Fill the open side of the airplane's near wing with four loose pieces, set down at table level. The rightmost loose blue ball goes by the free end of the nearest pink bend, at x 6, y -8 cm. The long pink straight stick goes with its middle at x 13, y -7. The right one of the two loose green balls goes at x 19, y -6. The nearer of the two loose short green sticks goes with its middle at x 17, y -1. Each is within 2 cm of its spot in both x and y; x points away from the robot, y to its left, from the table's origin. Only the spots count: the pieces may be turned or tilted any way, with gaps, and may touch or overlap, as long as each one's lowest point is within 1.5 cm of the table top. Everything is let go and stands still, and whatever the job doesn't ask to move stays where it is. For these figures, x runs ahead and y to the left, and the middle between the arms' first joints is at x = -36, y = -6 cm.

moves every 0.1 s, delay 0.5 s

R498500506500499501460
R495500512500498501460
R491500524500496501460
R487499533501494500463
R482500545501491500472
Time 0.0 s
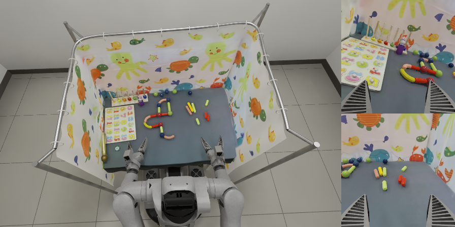C561 R566798367495535593600499505109e556761206 L443801363500537593593466514119e461757200

R478504554501489500494
R481509552500491499500
R484514545499492499500
R487517530497494499500
R492519519495496499500
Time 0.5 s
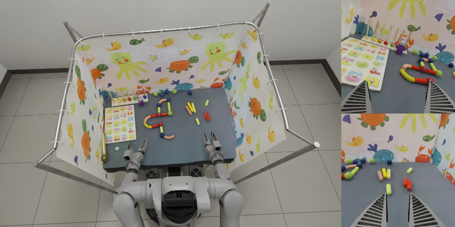C561 R561800378487536592599501514035e560774217 L443801363500537593593466514119e461757200

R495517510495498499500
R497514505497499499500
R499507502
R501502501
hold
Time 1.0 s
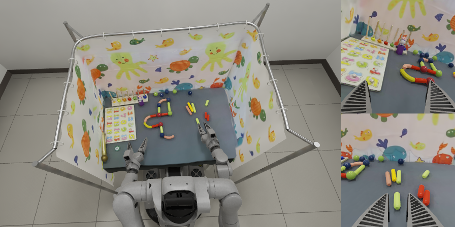C561 R553809397476541588597500526036e567792241 L443801363500537593593466514119e461757200

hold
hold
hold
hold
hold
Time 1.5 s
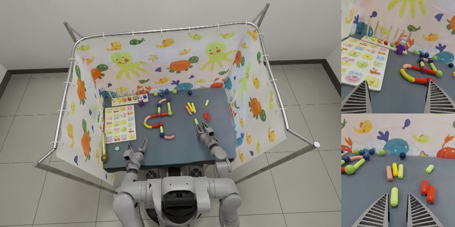C561 R552812397476543587596500527036e568794244 L443801363500537593593466514119e461757200

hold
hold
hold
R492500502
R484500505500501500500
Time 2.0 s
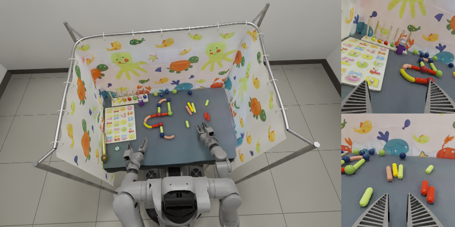C561 R552812397476543587596500527036e568794244 L443801363500537593593466514119e461757200

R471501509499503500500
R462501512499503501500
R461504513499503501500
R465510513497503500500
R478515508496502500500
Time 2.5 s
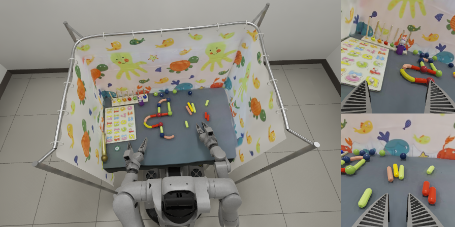C561 R547812399477543587597499525036e565794246 L443801363500537593593466514119e461757200

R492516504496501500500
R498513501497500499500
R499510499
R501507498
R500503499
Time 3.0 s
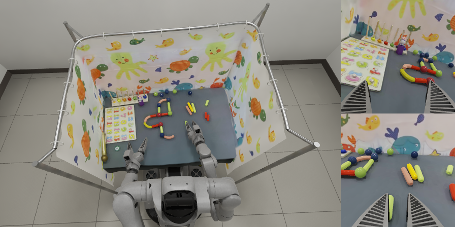C561 R531816403481546587598500522036e558796251 L443801363500537593593466514119e461757200

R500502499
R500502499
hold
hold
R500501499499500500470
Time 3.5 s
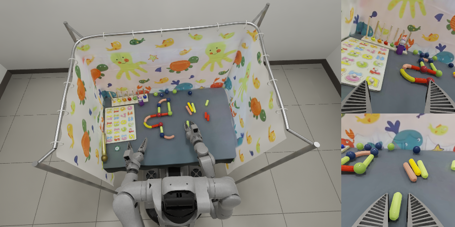C561 R531819403481548585598500522036e557796253 L443801363500537593593466514119e461757200

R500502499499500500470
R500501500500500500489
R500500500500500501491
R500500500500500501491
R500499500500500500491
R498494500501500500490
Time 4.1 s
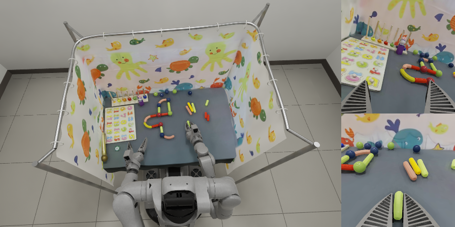C561 R531820403481549585598500522016e557796253 L443801363500537593593466514119e461757200

R497488500502500501490
R484483502504497501490
R472482504505495501490
R456484507504492501490
R445488510503490500490
R440495512501489499490
R441501512500489499490
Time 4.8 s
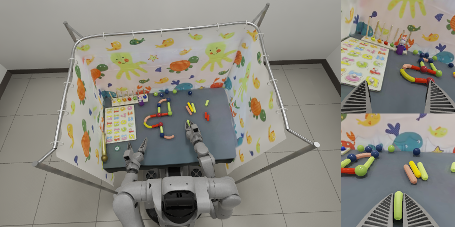C561 R528816403480547586597500523016e556797254 L443801363500537593593466514119e461757200

R452507511499491499490
R461512509497493499490
R476513506496496498490
R487512503497498498490
R495509502
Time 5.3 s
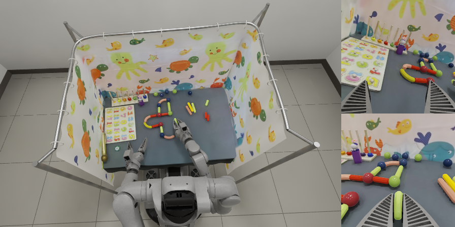C561 R498813406463544582591500541016e554798262 L443801363500537593593466514119e461757200

R499505501499500499490
hold
hold
hold
hold
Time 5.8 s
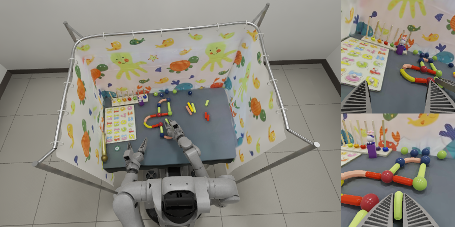C561 R489820407460549578589500546016e552798269 L443801363500537593593466514119e461757200

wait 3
R500500500500500500525
R500499500500500500525
R502494501501500501518
R505488501503500502500
R518485502504502502500
R529485503503503502500
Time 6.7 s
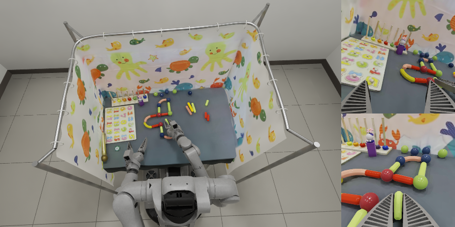C561 R489820407460549578589500546022e552798269 L443801363500537593593466514119e461757200

R544489504502505501500
R554493504502506501500
R558499503501506501500
R559500504500506500500
R553501504500506500500
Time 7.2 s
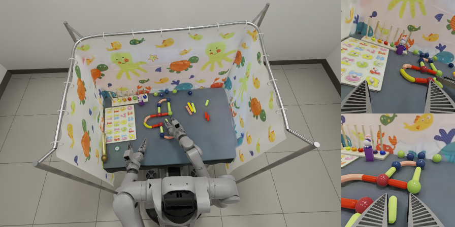C561 R496814409461545581590500543040e554799268 L443801363500537593593466514119e461757200

R546502503500505500500
R535501502500504501500
R527499502
R519499501500502500500
R515499501
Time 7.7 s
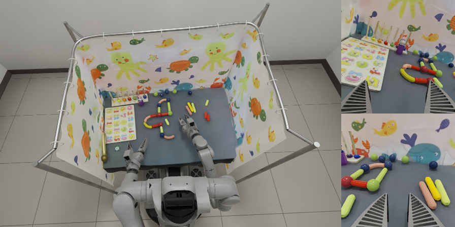C561 R527812414472544585595500531040e560799266 L443801363500537593593466514119e461757200

R509500500
R504501499
hold
hold
hold
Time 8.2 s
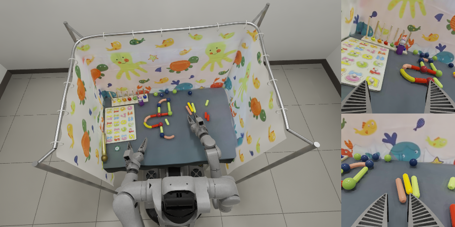C561 R538812416475543587596500527040e562799266 L443801363500537593593466514119e461757200

hold
hold
hold
hold
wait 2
R498499507
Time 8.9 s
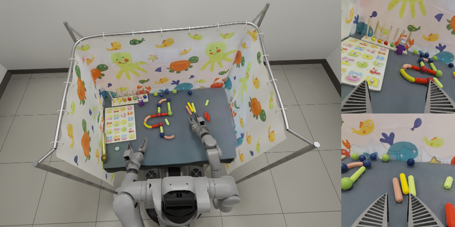C561 R539812416475544587596500527040e563799266 L443801363500537593593466514119e461757200

R496500513
R493506523499501500500
R492512529497501500500
R495513521496501499500
R498512511497501499500
R498509505498500499500
R499505503
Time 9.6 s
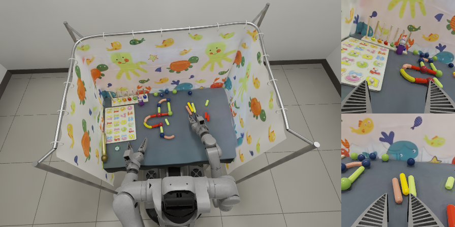C561 R537815421476545586596500527040e562799270 L443801363500537593593466514119e461757200

R499501502
hold
R499499501
R499499501
hold
